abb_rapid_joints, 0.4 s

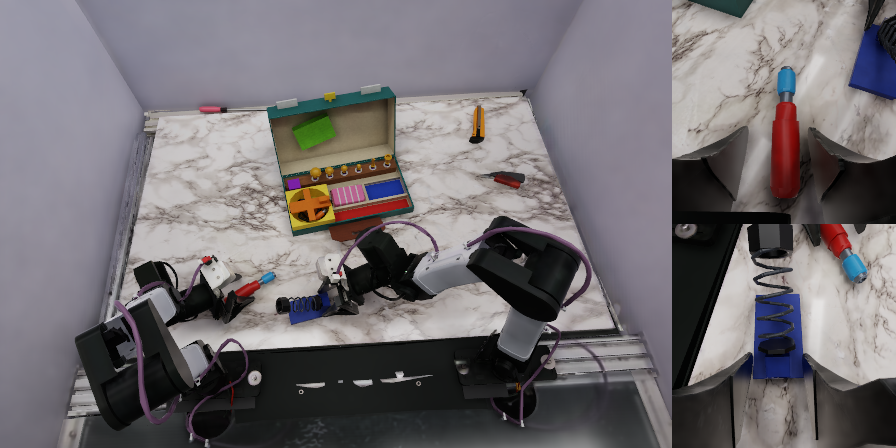R joints 52 103 36 32 -43 -27, 151 63 30, -18 89 -41, 98 20 0, 49. L joints 28 72 15 -22 68 79, 194 249 25, 49 -79 -38, -85 -53 1, 59. Camera -127 40 890, 48 -1 -88, -5 -100 -2
T_ROB_R: MoveAbsJ [52.1,102.6,35.8,32.5,-43.3,-26.7], vmax, fine, tool0;
T_ROB_R: g_MoveTo 49.3;
T_ROB_L: MoveAbsJ [28.0,72.2,14.9,-22.5,68.0,79.0], vmax, fine, tool0;
T_ROB_L: g_MoveTo 59.4;

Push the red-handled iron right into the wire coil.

T_ROB_R: MoveAbsJ [52.1,102.8,35.8,32.5,-43.4,-26.8], vmax, fine, tool0;
T_ROB_R: g_MoveTo 50.2;
T_ROB_L: MoveAbsJ [27.5,73.0,13.4,-20.6,67.7,78.9], vmax, fine, tool0;
T_ROB_L: g_MoveTo 59.9;
